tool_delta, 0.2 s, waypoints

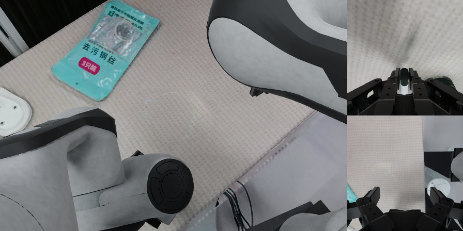R 106 502 288, 4 100 -5, 56 -6 -83, 85. L -119 743 161, -36 91 22, -52 0 -86, 15. Camera 790, 0 92 38, 100 0 0

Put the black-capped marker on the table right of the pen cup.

L511495512500502500485
